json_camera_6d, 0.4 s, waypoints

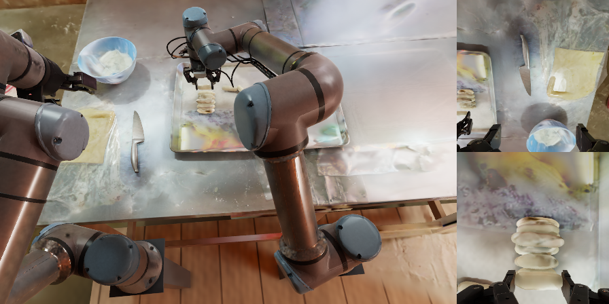R -96 -264 1097, 2 46 89, -100 2 1, 57. L -383 -151 677, -5 2 100, -100 5 -5, 87. Camera 927, -1 -47 -88
{"right": {"position": [-0.096, -0.264, 1.097], "rotation": [0.016, 0.887, -0.461, -1.000, 0.024, 0.011], "gripper": 0.057}, "left": {"position": [-0.383, -0.151, 0.677], "rotation": [0.055, 0.998, -0.014, -0.997, 0.054, -0.046], "gripper": 0.087}}

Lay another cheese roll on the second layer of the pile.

{"right": {"position": [-0.094, -0.240, 1.102], "rotation": [0.017, 0.887, -0.462, -1.000, 0.025, 0.011], "gripper": 0.018}, "left": {"position": [-0.383, -0.151, 0.677], "rotation": [0.055, 0.998, -0.014, -0.997, 0.054, -0.046], "gripper": 0.087}}
